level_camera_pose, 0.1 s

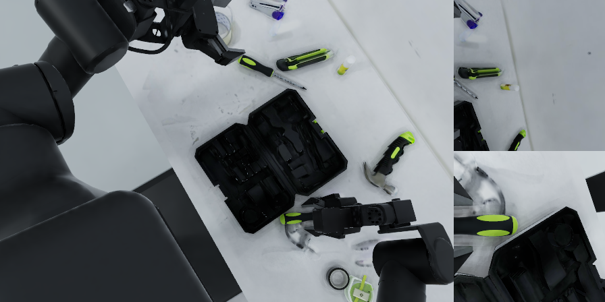R 202 837 -23, -52 85 -4, -8 0 100, 46. L 27 615 345, 82 55 18, 22 -1 -98, 107. Camera 859, 0 99 16, 100 0 0
R550709244448585496492500600046 L507654336582555518522499402107

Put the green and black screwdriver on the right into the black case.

R550709244448585496492500600001 L505654337582555517522498402067
